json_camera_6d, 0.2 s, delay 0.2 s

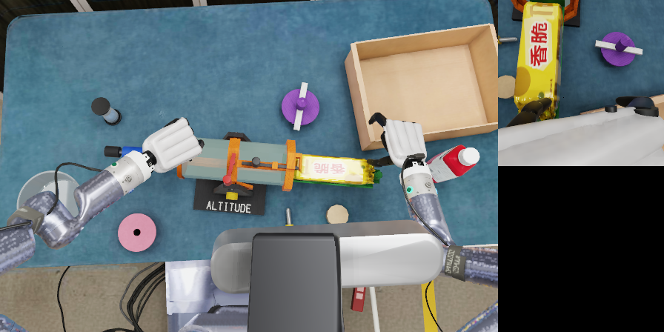R 278 -52 970, -54 0 84, 6 -100 4, 78, tips -32 59 154, -33 147 149, -39 82 102, -49 85 83, -67 89 77. L -148 -37 919, 0 16 99, 91 -41 7, 22, tips 38 82 140, 43 120 138, 48 81 97, 58 84 76, 74 85 68. Camera 1124, 0 -17 -99
{"right": {"position": [0.278, -0.052, 0.970], "rotation": [-0.841, -0.073, -0.536, 0.062, -0.997, 0.039], "gripper": 0.078, "thumb": [-0.032, 0.059, 0.154], "index": [-0.033, 0.147, 0.149], "middle": [-0.039, 0.082, 0.102], "ring": [-0.049, 0.085, 0.083], "little": [-0.067, 0.089, 0.077]}, "left": {"position": [-0.148, -0.037, 0.919], "rotation": [-0.420, -0.896, 0.146, 0.908, -0.415, 0.066], "gripper": 0.022, "thumb": [0.038, 0.082, 0.140], "index": [0.043, 0.120, 0.138], "middle": [0.048, 0.081, 0.097], "ring": [0.058, 0.084, 0.076], "little": [0.074, 0.085, 0.068]}}

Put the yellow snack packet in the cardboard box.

{"right": {"position": [0.238, -0.062, 0.971], "rotation": [-0.930, -0.105, -0.354, 0.065, -0.990, 0.123], "gripper": 0.086, "thumb": [-0.032, 0.059, 0.154], "index": [-0.033, 0.146, 0.149], "middle": [-0.039, 0.082, 0.102], "ring": [-0.049, 0.085, 0.083], "little": [-0.067, 0.089, 0.077]}, "left": {"position": [-0.148, -0.037, 0.919], "rotation": [-0.420, -0.896, 0.145, 0.907, -0.415, 0.068], "gripper": 0.009, "thumb": [0.038, 0.082, 0.140], "index": [0.043, 0.120, 0.137], "middle": [0.048, 0.081, 0.097], "ring": [0.058, 0.084, 0.076], "little": [0.074, 0.085, 0.068]}}
